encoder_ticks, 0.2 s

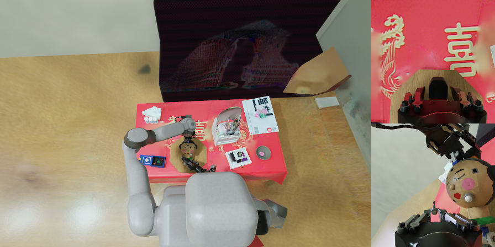R joints -63 55 -27 92 71 14 -11, 364 63 171, 64 74 -20, 38 -52 -76, 15. L joints -20 -76 86 -72 -154 24 -51, 536 18 157, 15 -2 -99, -6 -100 1, 52. Camera 37 33 1491, 41 0 -91, -3 -100 -2
1333,2672,1742,3095,2861,2205,1923,15,1817,1179,3023,1230,302,2316,1466,52

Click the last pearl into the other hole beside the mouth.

1303,2689,1760,3118,2936,2197,1951,8,1821,1179,3023,1236,303,2318,1469,32
